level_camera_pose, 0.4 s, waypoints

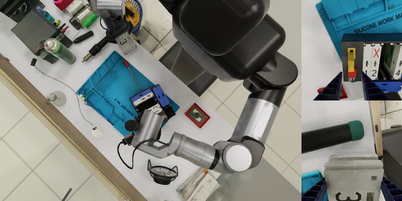R -150 1007 412, 0 100 0, 82 -1 57, 80. L 2 882 -45, 0 100 0, -49 0 87, 34. Camera 1051, 0 100 8, 100 0 0
R463752353500600500582499557080 L500721239500600500451500587034

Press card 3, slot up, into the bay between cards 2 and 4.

R462748352500600500582500557066
